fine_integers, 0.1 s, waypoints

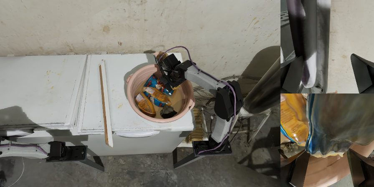R 352 -217 469, 36 1 -93, 54 -82 19, 73. L 120 768 400, 93 31 -20, 20 3 98, 87. Camera -172 21 1338, 48 -3 -88, -4 -100 1
35235,-21718,46910,28603,8980,5327,7283,11981,76823,40020,11995,15940,13389,8700

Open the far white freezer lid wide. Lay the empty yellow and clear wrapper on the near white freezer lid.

35783,-24737,53447,26731,11061,4925,3224,13797,76108,47681,12003,15433,13160,8700
